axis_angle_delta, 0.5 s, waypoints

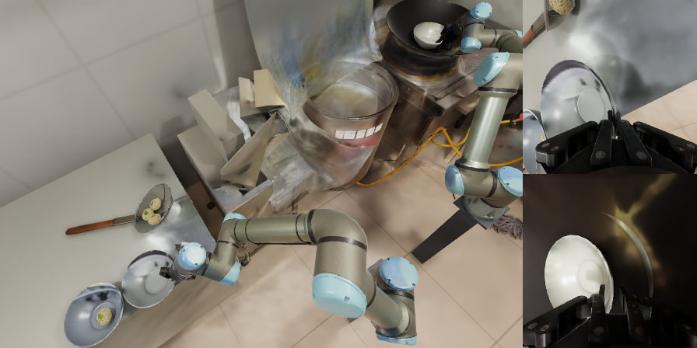R 730 -810 142, 49 -25 -84, -67 51 -54, 27. L 449 958 56, 28 40 -87, -49 -72 -49, 5. Camera 1 745 1122, 50 -24 -83, -55 -83 -9

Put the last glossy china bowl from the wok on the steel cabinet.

right position: 1.6 -0.9 -2.7; rotation: -0.40 -0.67 -0.63 0.2; gripper: 2.4
left position: 0.0 0.0 -0.1; rotation: -0.53 0.84 -0.13 0.1; gripper: 0.0
